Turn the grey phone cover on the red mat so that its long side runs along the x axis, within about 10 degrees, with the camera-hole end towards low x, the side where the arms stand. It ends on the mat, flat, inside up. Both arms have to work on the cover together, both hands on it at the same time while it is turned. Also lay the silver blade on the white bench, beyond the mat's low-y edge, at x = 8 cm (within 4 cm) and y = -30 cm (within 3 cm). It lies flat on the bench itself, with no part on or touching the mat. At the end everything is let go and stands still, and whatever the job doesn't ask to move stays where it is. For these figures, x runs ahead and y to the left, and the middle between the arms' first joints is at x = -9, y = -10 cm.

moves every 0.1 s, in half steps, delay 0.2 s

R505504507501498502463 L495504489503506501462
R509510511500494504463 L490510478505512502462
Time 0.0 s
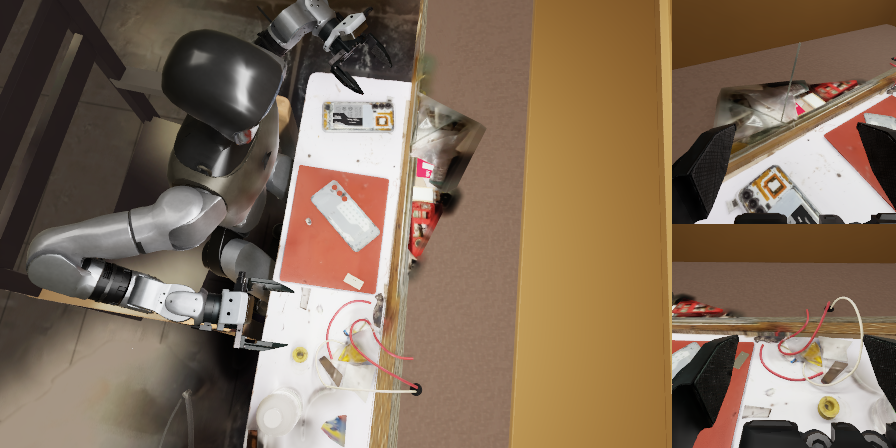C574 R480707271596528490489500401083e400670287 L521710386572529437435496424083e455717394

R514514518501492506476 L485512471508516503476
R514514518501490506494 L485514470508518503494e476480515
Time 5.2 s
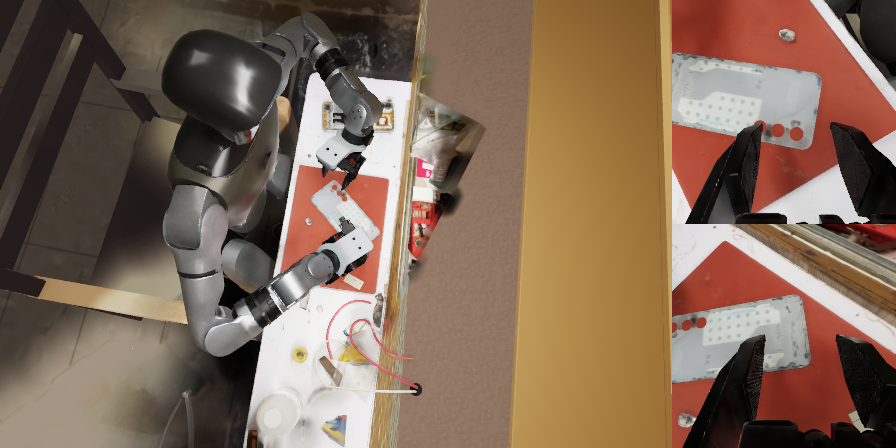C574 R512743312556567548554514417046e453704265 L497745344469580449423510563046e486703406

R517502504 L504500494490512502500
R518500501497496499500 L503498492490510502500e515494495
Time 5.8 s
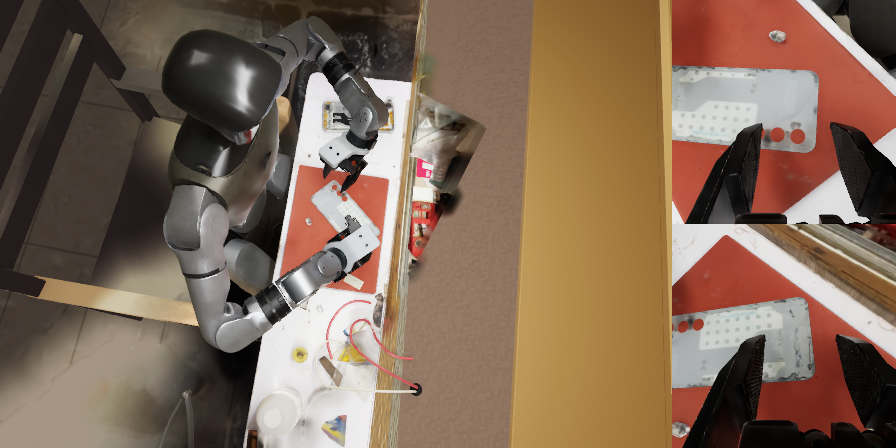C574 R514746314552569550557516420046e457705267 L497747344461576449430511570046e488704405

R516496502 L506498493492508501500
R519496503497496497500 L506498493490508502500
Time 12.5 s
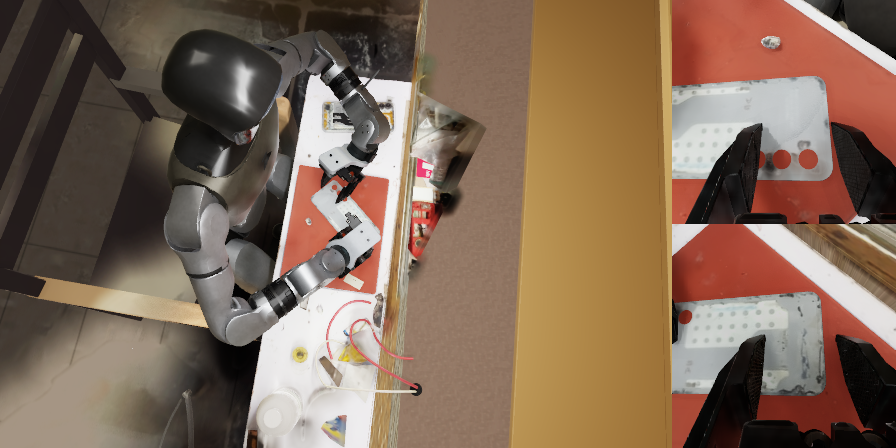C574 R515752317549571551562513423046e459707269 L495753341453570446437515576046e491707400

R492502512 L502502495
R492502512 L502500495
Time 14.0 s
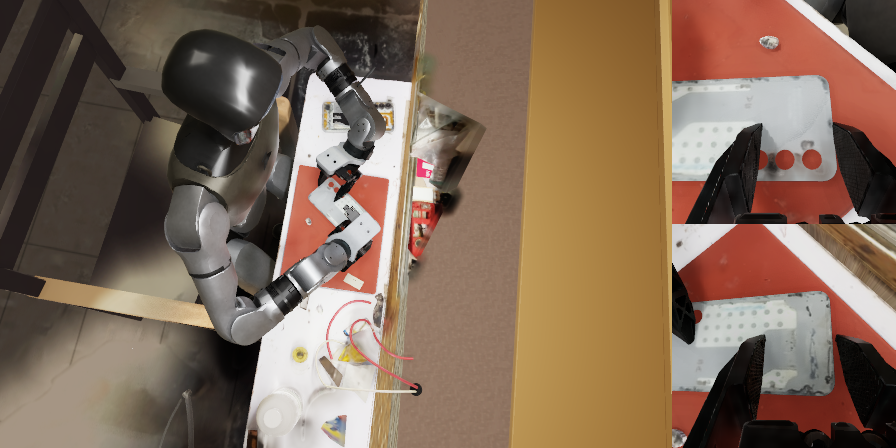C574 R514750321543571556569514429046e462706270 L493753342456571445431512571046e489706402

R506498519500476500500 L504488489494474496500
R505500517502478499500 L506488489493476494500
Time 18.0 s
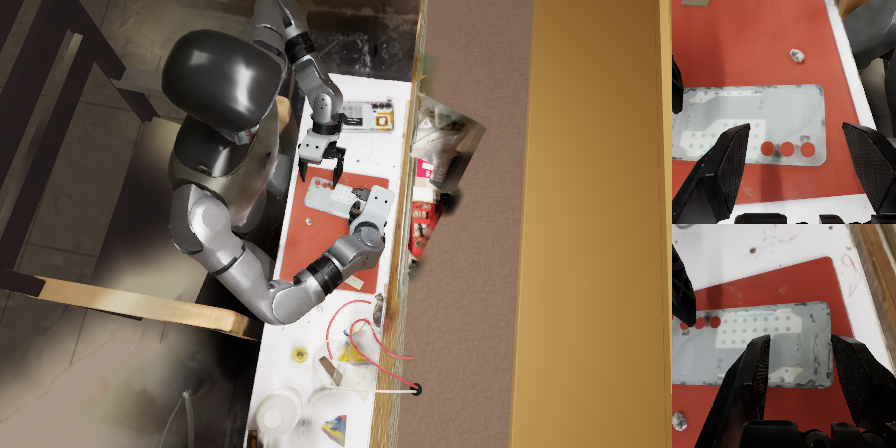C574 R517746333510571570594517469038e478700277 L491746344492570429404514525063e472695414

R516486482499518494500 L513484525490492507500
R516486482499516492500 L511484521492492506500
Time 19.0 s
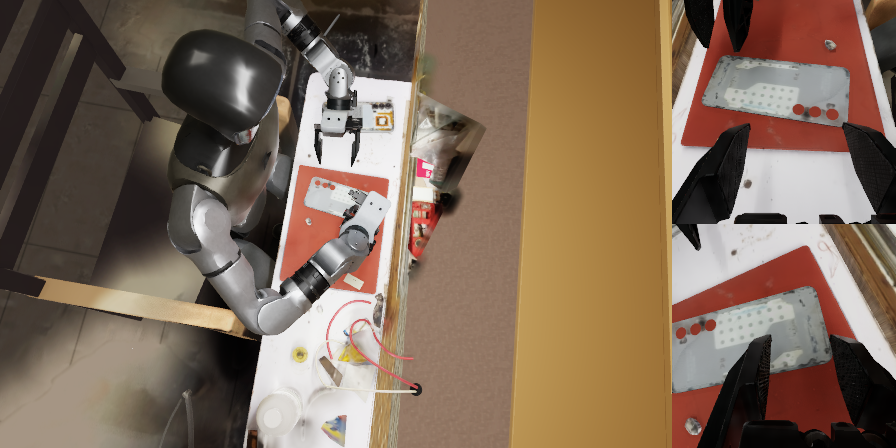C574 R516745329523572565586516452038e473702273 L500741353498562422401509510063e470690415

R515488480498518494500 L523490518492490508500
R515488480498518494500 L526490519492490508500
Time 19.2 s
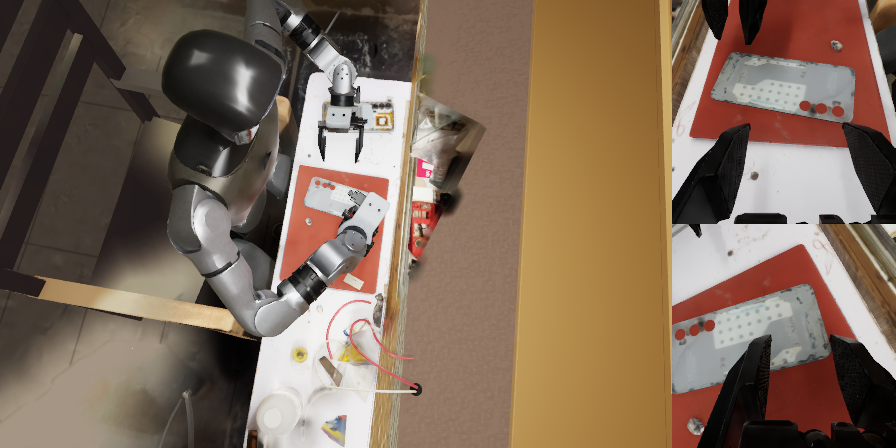C574 R515744328526572564584515448038e472702272 L502741355499560420400507507063e470691415

R516488478497518493500 L528490519490490507500
R515488480497518493500 L528490519490490507500
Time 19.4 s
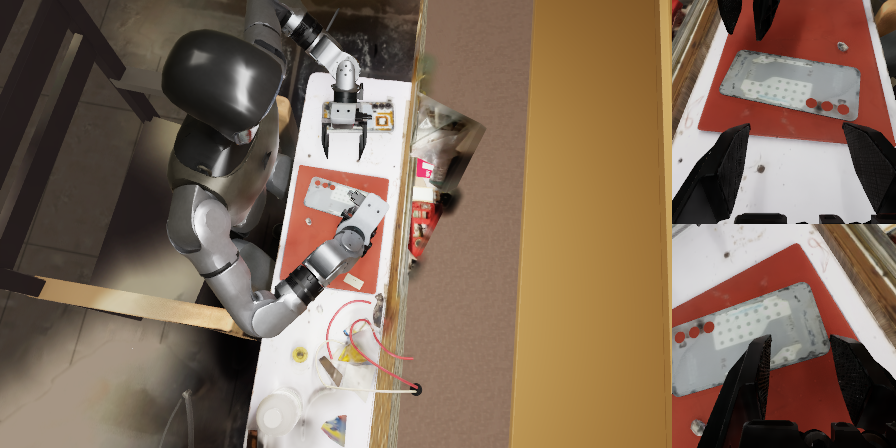C574 R515744327529573562582515444038e471703272 L505740357500559419400505504063e470692415

R515486478497518493500 L528490519492488508500
R515486480498516494500 L523490518494490507500
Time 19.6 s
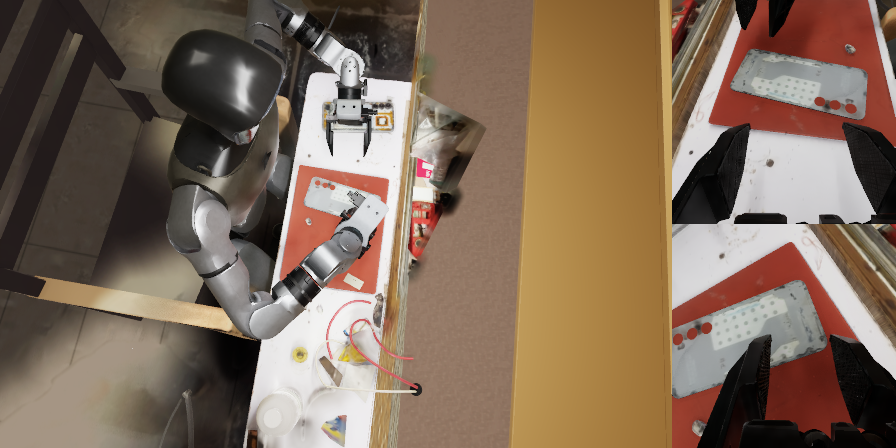C574 R515744327531573561579515441038e470703271 L507739358501557418400503501063e470693415

R511486471495528493500 L514492512495494504500
R510486463495538493500 L506496508
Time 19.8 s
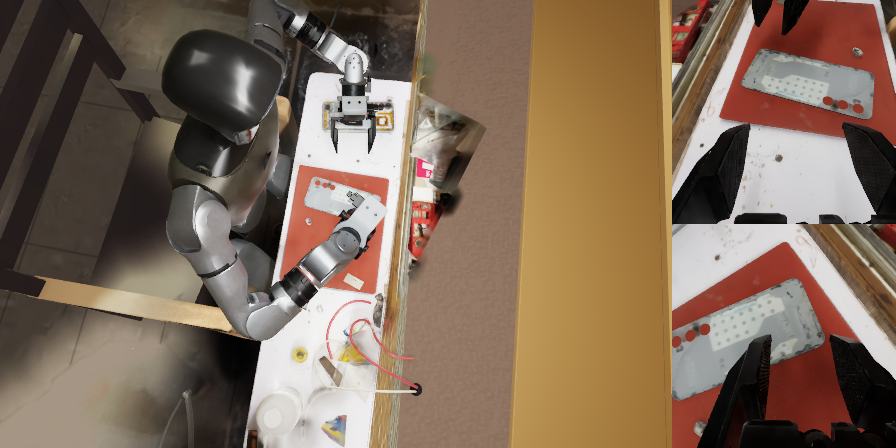C574 R515743326534573559577514438038e468704271 L509739359503555417400502498063e471693415

R508484468495530493500 L502496504
R512482467495532493500 L501496502
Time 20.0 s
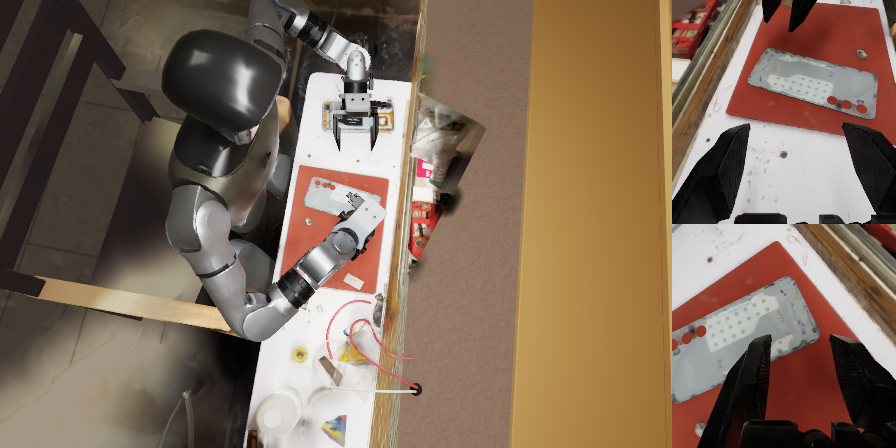C574 R514743324538573556572514432038e467705271 L511738360503555416400500496063e471693415

R509486461492538492500
R507488466495532493500
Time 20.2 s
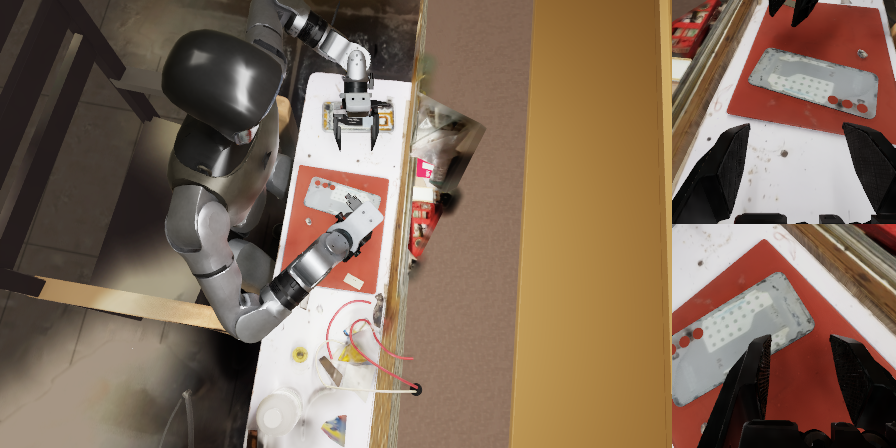C574 R514743322544574552566513426038e464706271 L511738360504555416400500496063e471693415

R508486468495532493500
R508488464495538493500
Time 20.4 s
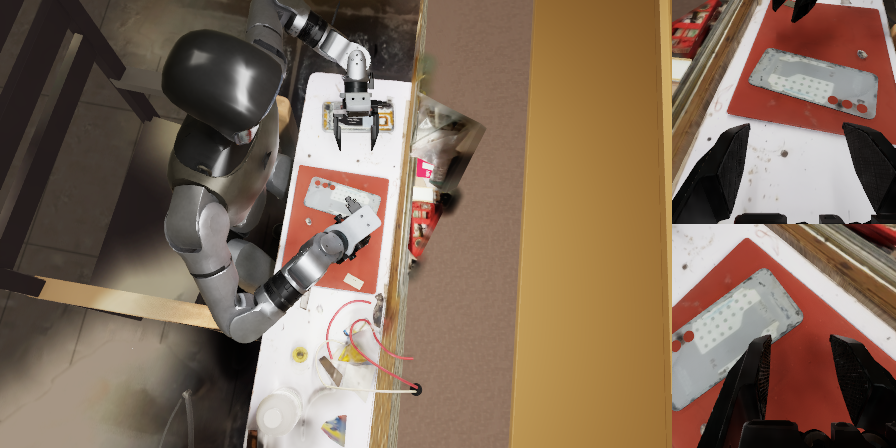C574 R513743320548575547560512421038e462707271 L511738361504554416400500496063e471693415

R506492469496530495500
R506492469495532493500
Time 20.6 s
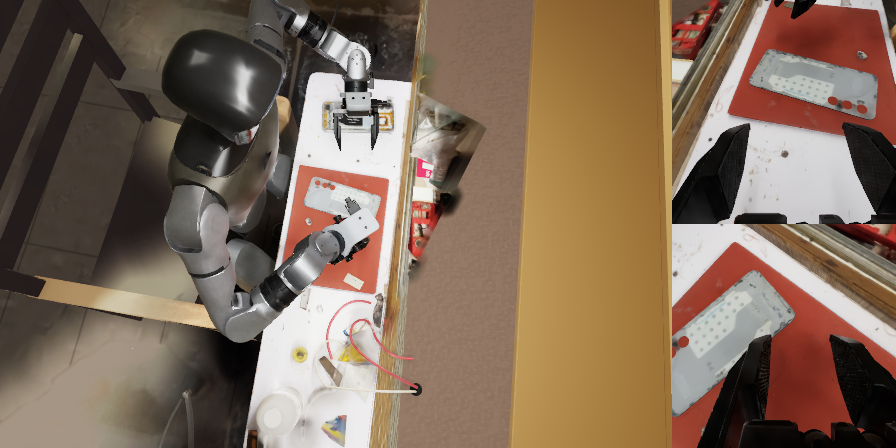C574 R513742319552574542554510416038e460709271 L511738361504554416400500496063e471693415

R505494461493538494500
R504494470496530495500
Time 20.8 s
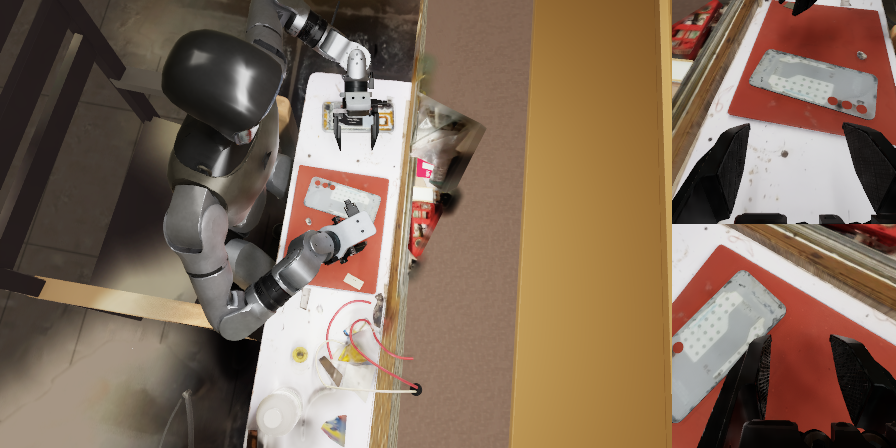C574 R512742316557575535543509410038e457711272 L511738361504554416400500496063e471693415

R505492467496532495500
R504498463494538496500e475522522
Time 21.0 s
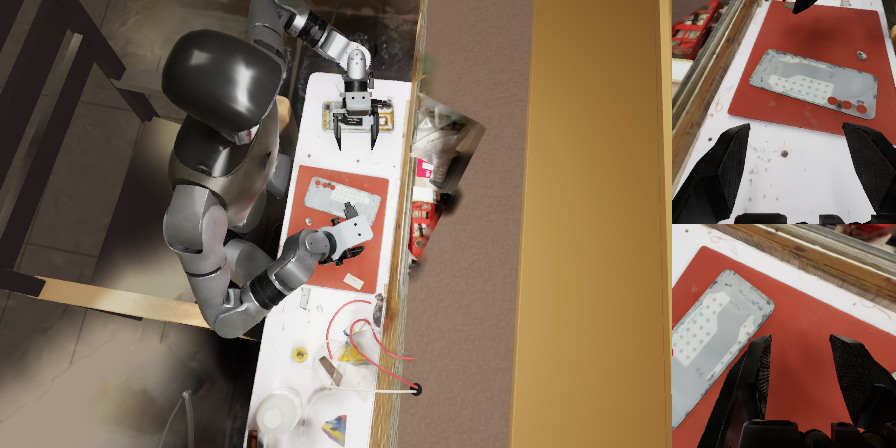C574 R512742314560575528535508406038e455712273 L511738361504554416400500496063e471693415

R503498471496532495500e478520520
R503500466493532494500
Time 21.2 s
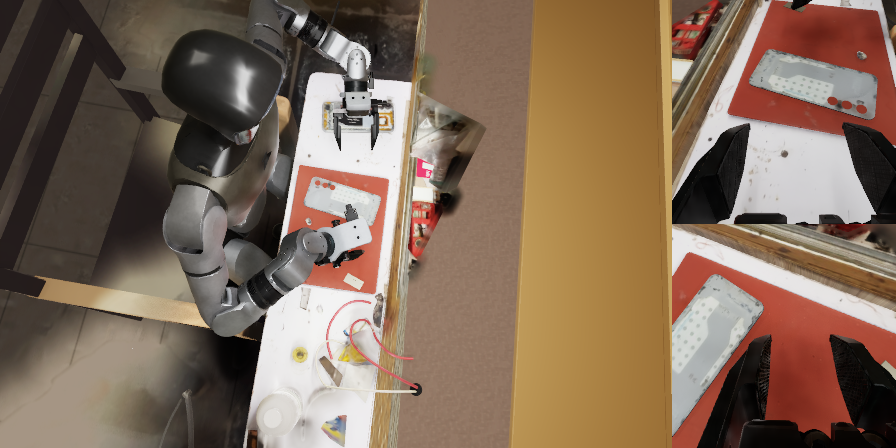C574 R511742312562575522526507404038e453714275 L511738361504554416400500496063e471693415

R501504458491536495500
R503502466494532496500
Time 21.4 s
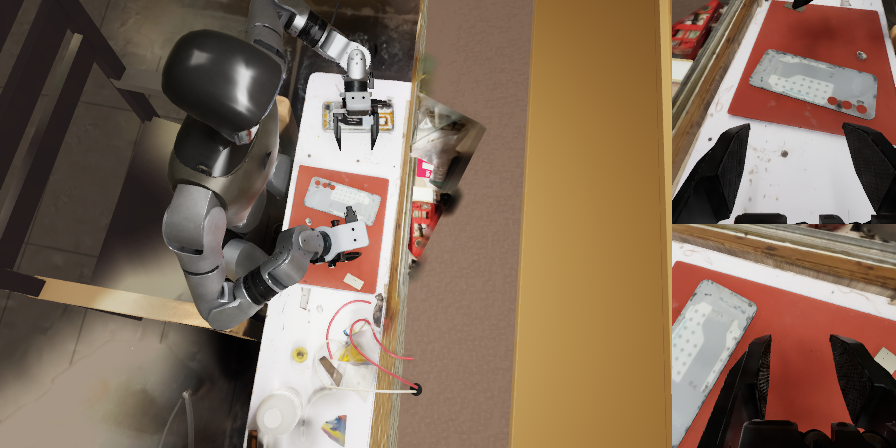C574 R511742311564575517518507402038e451716277 L511738361504554416400500496063e471693415

R503500466493532494500
R501504467491532495500
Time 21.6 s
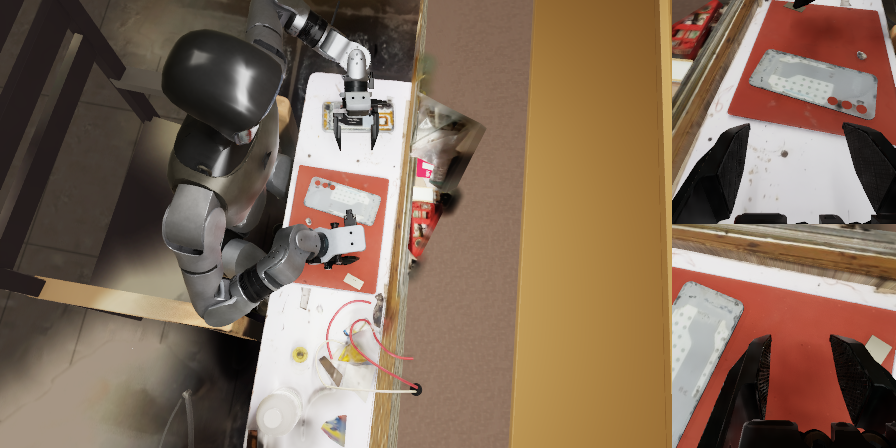C574 R510743309566575510509506401038e449717278 L511738361504554416400500496063e471693415

R499504468492532497500
R498504470492530497500
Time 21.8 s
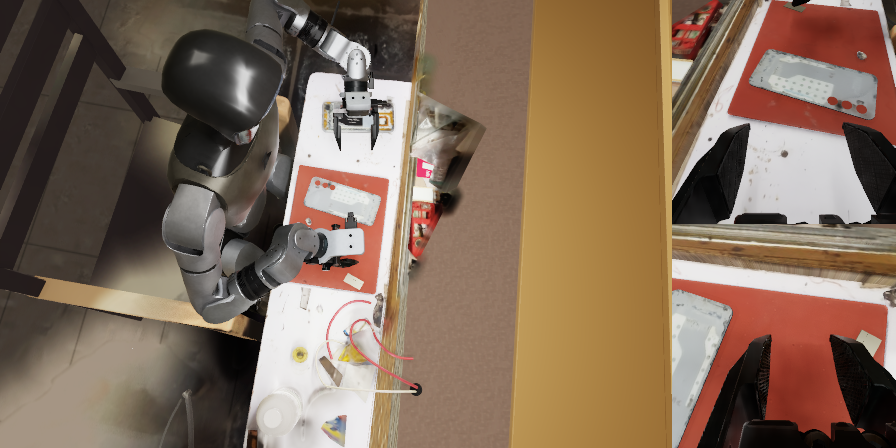C574 R510743307567574504501505400038e447718280 L511738361504554416400500496063e471693415

R496506471495528498500
R496506471494526496500
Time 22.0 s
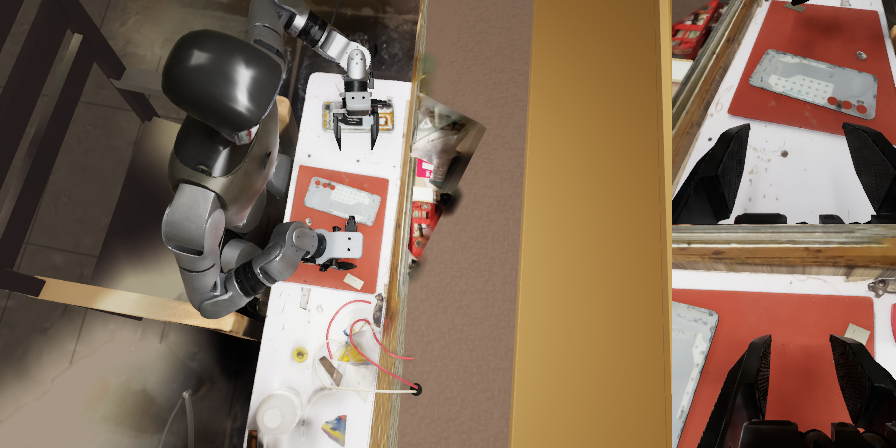C574 R510744305567574497492504400038e446719282 L511738361504554416400500496063e471693415

R498504475494524496500
R499504477493522499500
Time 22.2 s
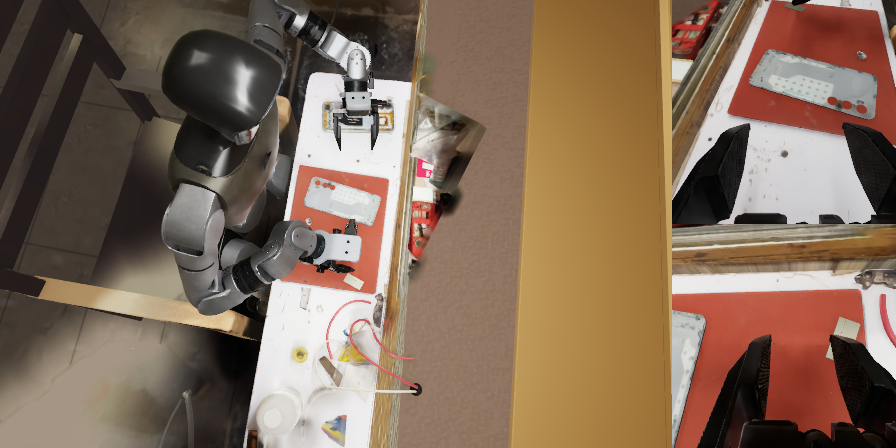C574 R509745303567574492484503401038e444720283 L511738361504554416400500496063e471693415

R498504479493520499500
R496506480494520501500
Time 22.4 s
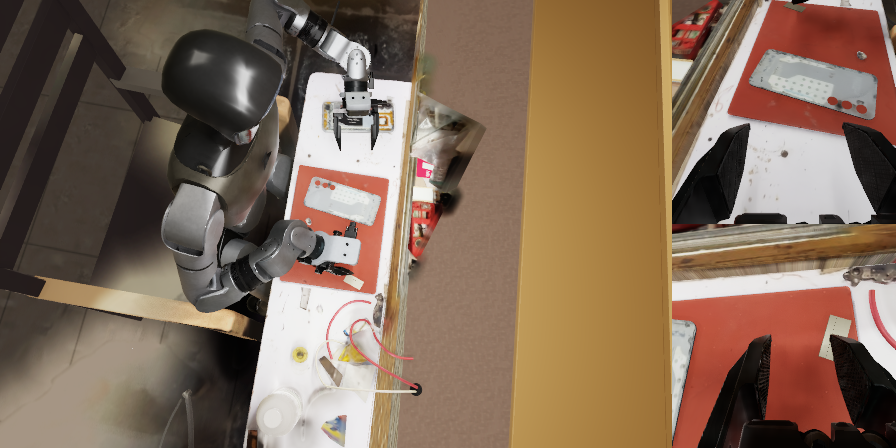C574 R509745302567573487478502402038e443720285 L511738361504554416400500496063e471693415

R494506481496518500500
R497506482496518500500
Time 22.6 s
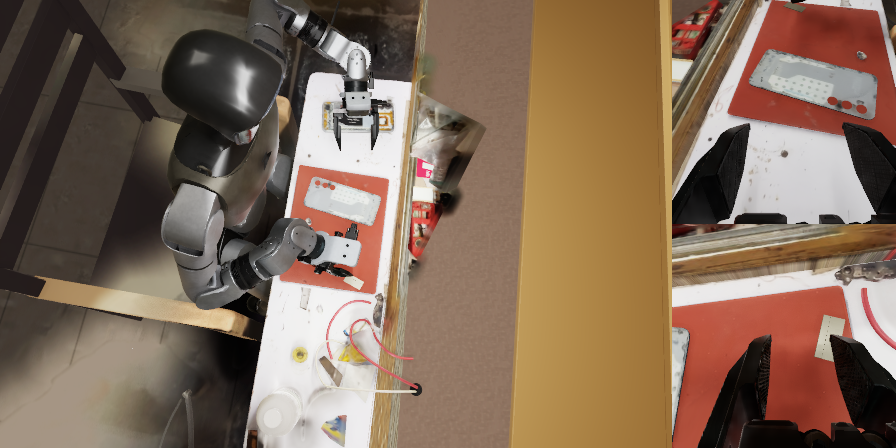C574 R509745301566573483473502404038e443721286 L511738361504554416400500496063e471693415

R497506482493516499500
R495506483493516499500
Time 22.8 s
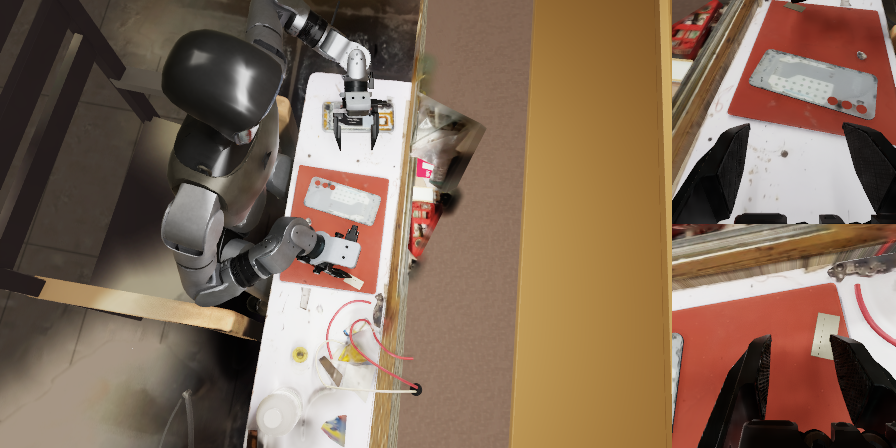C574 R509746300565573480469502405038e443721287 L511738361504554416400500496063e471693415

R494506481494516501500
R495504483496518500500
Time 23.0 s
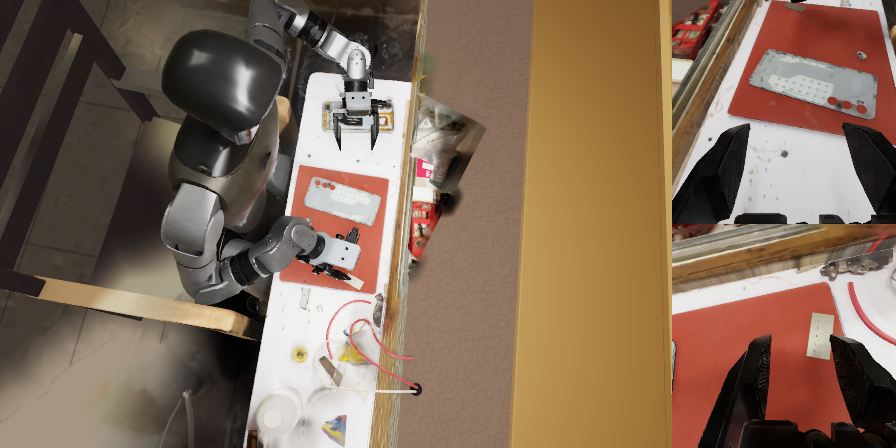C574 R508746299565573476465501406038e442721288 L511738361504554416400500496063e471693415

R495504483496518500500
R495506483496518500500
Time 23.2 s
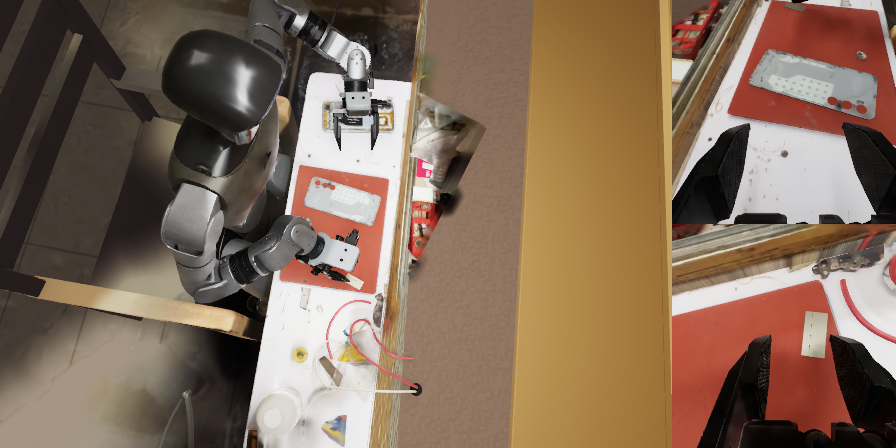C574 R508747298563572473461500408038e442722289 L511738361504554416400500496063e471693415

R495506483496516500500e491506525
R494504485494512501500e491506525
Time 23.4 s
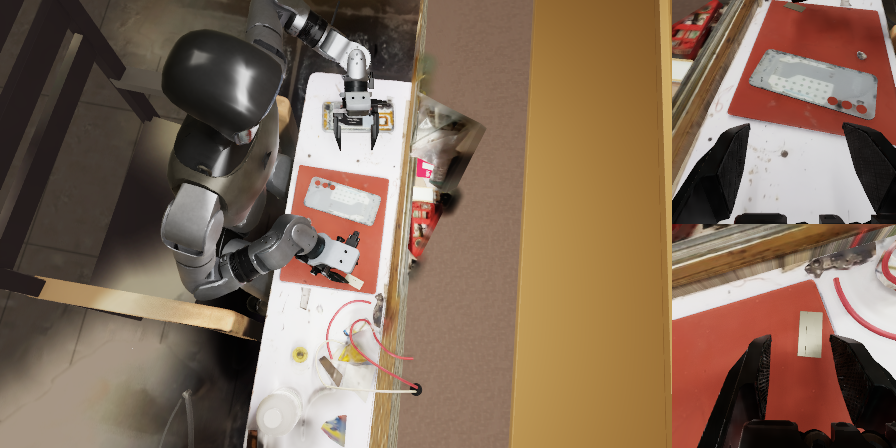C574 R508747297562572470456500410038e441722290 L511738361504554416400500496063e471693415

R497502488494508501500
R498500490494504501500
